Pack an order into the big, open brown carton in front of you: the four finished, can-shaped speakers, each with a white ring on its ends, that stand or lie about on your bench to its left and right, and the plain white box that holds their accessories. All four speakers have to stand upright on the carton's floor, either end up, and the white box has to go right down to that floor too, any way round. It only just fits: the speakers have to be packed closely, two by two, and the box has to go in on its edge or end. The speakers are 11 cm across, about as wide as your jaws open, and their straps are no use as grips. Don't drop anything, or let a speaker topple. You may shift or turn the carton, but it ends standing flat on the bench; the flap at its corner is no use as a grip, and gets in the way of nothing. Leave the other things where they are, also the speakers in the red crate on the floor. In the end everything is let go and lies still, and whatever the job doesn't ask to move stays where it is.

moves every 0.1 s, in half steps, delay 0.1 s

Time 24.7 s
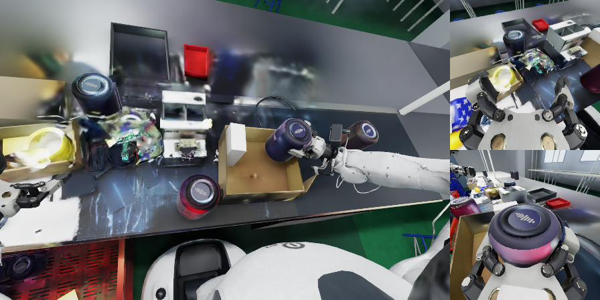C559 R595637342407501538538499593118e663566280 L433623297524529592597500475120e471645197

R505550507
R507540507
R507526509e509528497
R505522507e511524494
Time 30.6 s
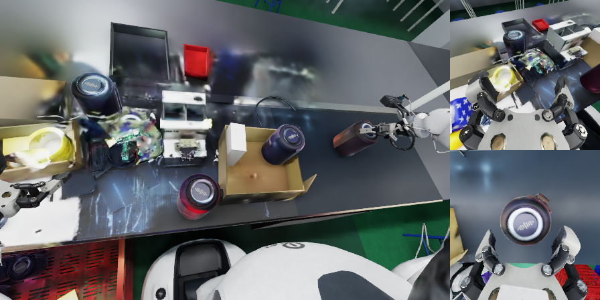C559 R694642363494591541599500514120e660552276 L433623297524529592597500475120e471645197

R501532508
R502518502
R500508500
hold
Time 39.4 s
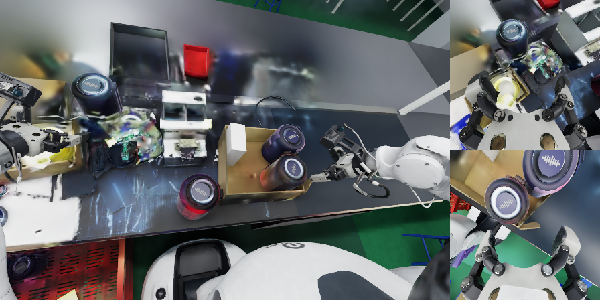C559 R616630313473592528571500571120e653523238 L435630326526558577595499469120e445629213

R638482523 L502522609466508513500
R628484521 L501514605472506512500e485424631
R619486518e543534482 L503506602474506510500e505426628
R597488514e541532486 L498506581478504511500
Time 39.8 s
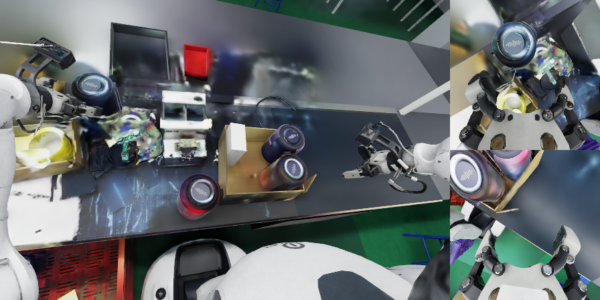C559 R643627316473592528571500570120e660527232 L435636347523577559593499464120e438614236

R577490513 L504502567483504508500
R551494510 L503502545489502504500
R536496505 L503498531493502503500e507460535
R516498502 L500500514e496472514
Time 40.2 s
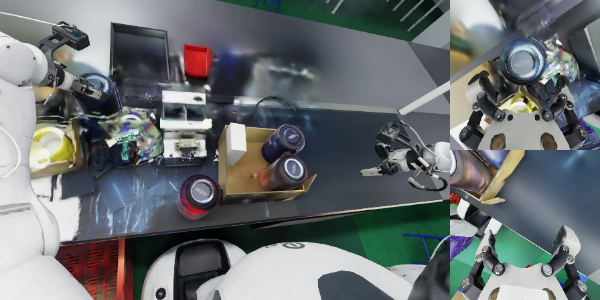C559 R656625319473592529572499569120e665531231 L435637358521584550593500462120e442606253

R506500501 L495500503
L498500500
hold
hold
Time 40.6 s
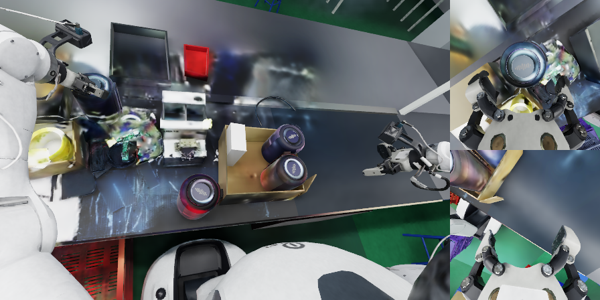C559 R658625319473592529572499569120e665532231 L436637360520585549592500461120e442602255

L499506506
L501514510
L508524515
L510526518
L510528518e504490511
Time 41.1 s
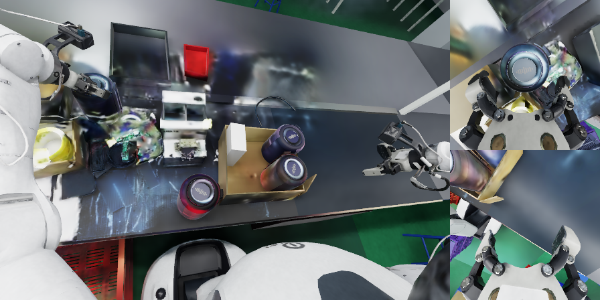C559 R658625319473592529572499569120e665532231 L436640362520585549592500462120e443603256

L509526520e504488511
L501524510
L503520507
L504512503
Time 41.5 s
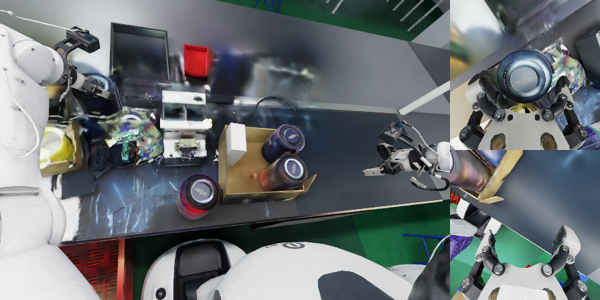C559 R658625319473592529572499569120e665532231 L437645366520585549592500462120e444601259

L502506500
hold
hold
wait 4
L502502500500500500460
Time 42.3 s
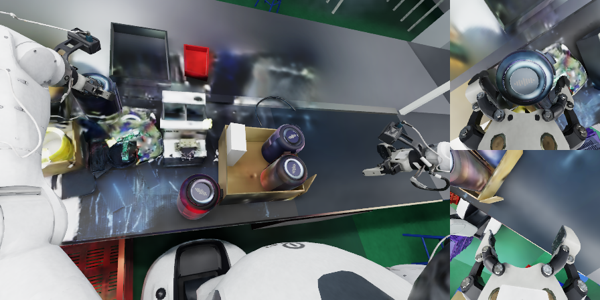C559 R658625319473592529572499569120e665532231 L437646366520585549592500462120e445601259

L502502500500500500460
L502502500500500500460
L502502500500500500460
L502502498500500500460
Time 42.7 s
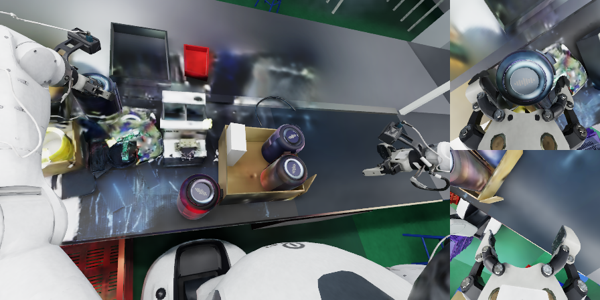C559 R658625319473592529572499569120e665532231 L437646366520585549592500462120e445601259

L502486500
L500470502
L499432506
L499398510506500499490
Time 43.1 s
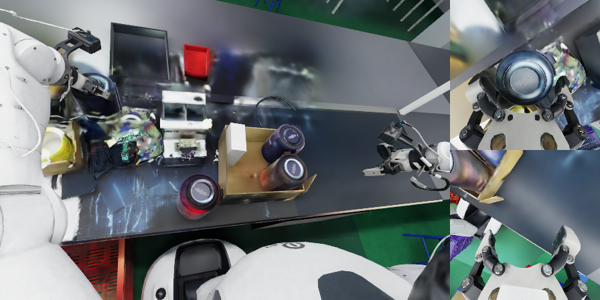C559 R658625319473592529572499569120e665532231 L437644365520586547592500461120e445600260

L508378511508500499490
L515372506506502499490
L547380507506508499490e493450507
L576390507508512499490e495454505
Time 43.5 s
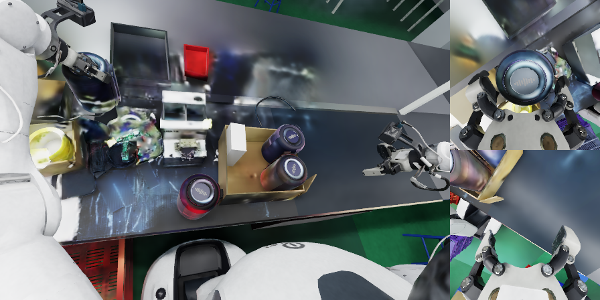C559 R658625319473592529572499569120e665532231 L440623365521585548592500460120e445593262

L591400501506516503490
L593402500506516501490
L609416502506518499490
L611434498504518499490
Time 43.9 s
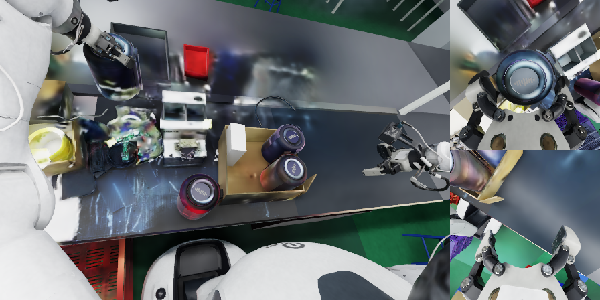C559 R658625319473592529572499569120e665532231 L459606365527584547587500450120e445585264

L620462494504520499490
L624478492504522499490
L629488487504524499490
L630490483502524498490e518484515
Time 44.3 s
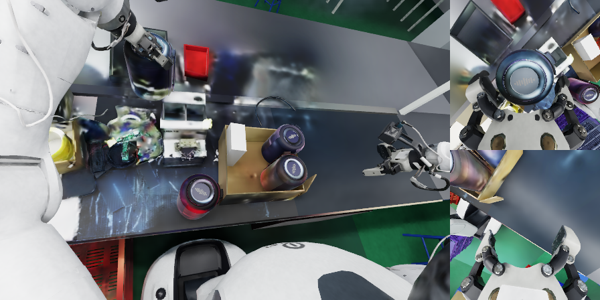C559 R658625319473592529572499569120e665532231 L484600364534583544579501438120e448582267

L631490479502526498490e518478515
L623488478502524502490
L623488472502524500490
L626490466502526500490
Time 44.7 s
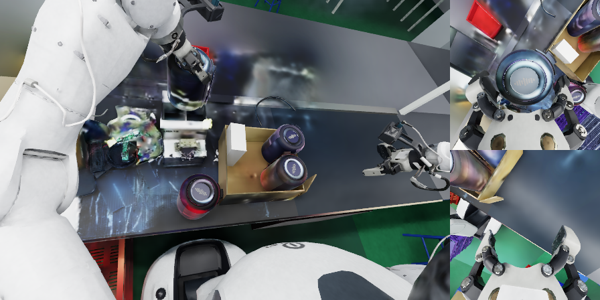C559 R658625319473592529572499569120e665532231 L510600359541583537567500426120e453580271

L623490460502526500490e531478521
L622490455500526500490e532472519
L616488455502524502490
L619490451500524500490
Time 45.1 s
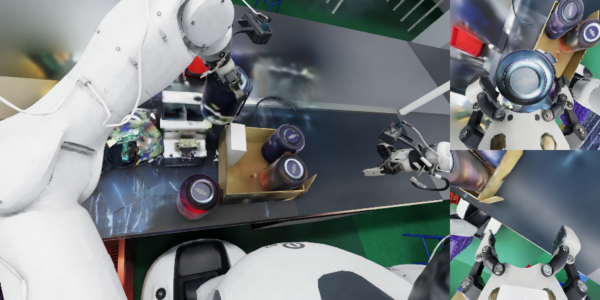C559 R658625319473592529572499569120e665532231 L534600351546584528552500415120e460577276

L619492445500526500490
L615496444500526502490e546472519
L607498445500524500490e542466514
L594496451502520502490
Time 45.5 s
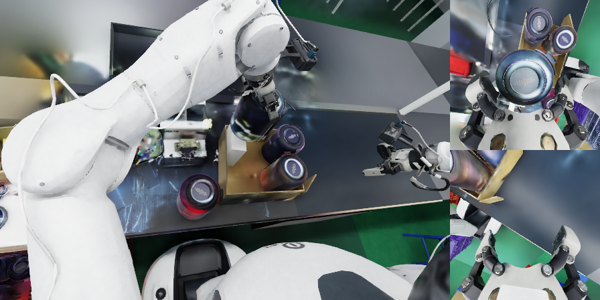C559 R658625319473592529572499569120e665532231 L556601341550585519538499407120e469575280

L575498459502516502490
L566498463500514500490
L544496478500508498490e516470500
L531494484500506498490e507462497
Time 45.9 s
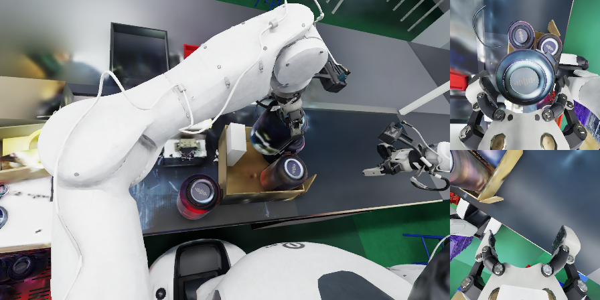C559 R658625319473592529572499569120e665532231 L574602331551585512525499403120e478572282

L508492499
L502492502
L502492500
L502492500
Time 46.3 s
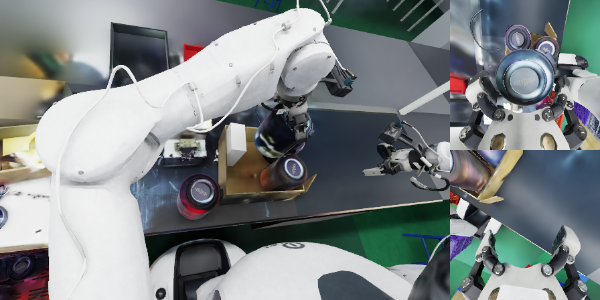C559 R658625319473592529572499569120e665532231 L576603330550586512523500403120e479568282

L502492500
L502490500
L500492500
L500494500
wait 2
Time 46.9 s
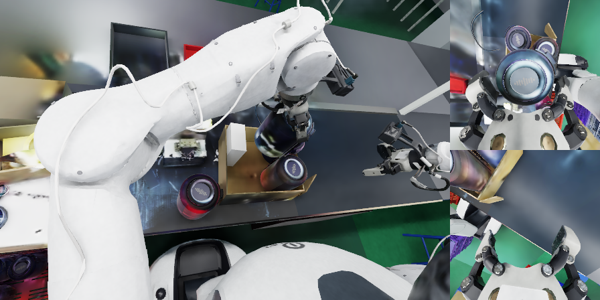C559 R658625319473592529572499569120e665532231 L576602330551585512523500403120e479568282

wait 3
L498512500
L496526501
L496540501
L496546499e490502499
L498548498e490502499
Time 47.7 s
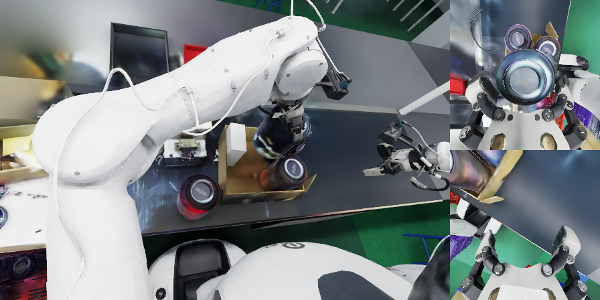C559 R658625319473592529572499569120e665532231 L576606330552585512523500403120e477570282

L496546501
L498546502
L498548500
L496548497
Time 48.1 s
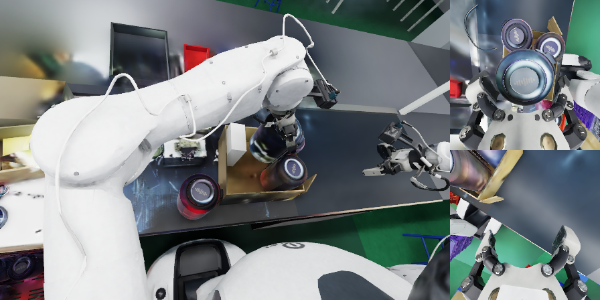C559 R658625319473592529572499569120e665532231 L576615330552585512523500403120e476572282

L496546497
L498552498
L498558498
L498570498
